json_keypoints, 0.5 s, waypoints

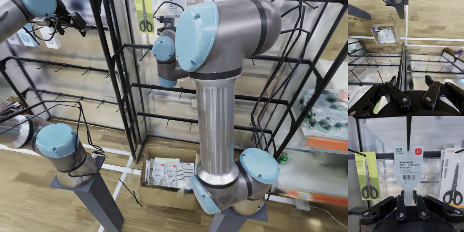R 585 16 1111, 99 1 -12, 1 -100 -1, 30. L 370 395 1145, 48 1 -88, -1 100 1, 87. Camera -346 -122 1453, 71 11 -70, 15 -99 0
{"right": {"points": [465.9, 14.9, 1126.2, 584.7, 41.1, 1111.4, 585.1, -9.2, 1111.1]}, "left": {"points": [312.4, 393.8, 1250.3, 369.1, 448.9, 1145.3, 370.0, 341.8, 1144.2]}}

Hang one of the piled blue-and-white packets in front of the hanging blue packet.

{"right": {"points": [471.1, 14.8, 1125.6, 590.1, 36.9, 1111.1, 590.4, -5.3, 1110.9]}}
